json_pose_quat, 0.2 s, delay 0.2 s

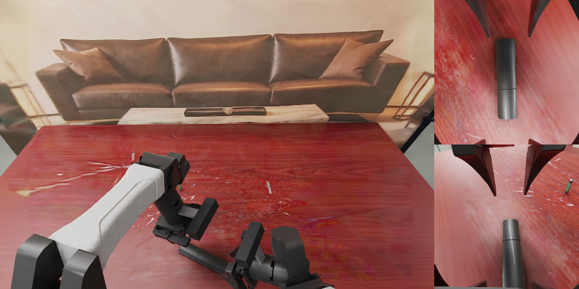R 309 -36 55, 38 81 -44, 90 -44 -3, 58. L 380 103 95, -13 -30 -95, -90 43 -1, 53. Camera 81 -7 703, 73 1 -69, 1 -100 0
{"right": {"position": [0.309, -0.036, 0.055], "rotation": [0.291, -0.726, -0.442, -0.440], "gripper": 0.058}, "left": {"position": [0.380, 0.103, 0.095], "rotation": [0.138, 0.525, -0.835, 0.091], "gripper": 0.053}}

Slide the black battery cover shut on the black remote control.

{"right": {"position": [0.315, -0.032, 0.070], "rotation": [0.292, -0.707, -0.450, -0.462]}, "left": {"position": [0.380, 0.102, 0.097], "rotation": [0.139, 0.525, -0.834, 0.095], "gripper": 0.052}}
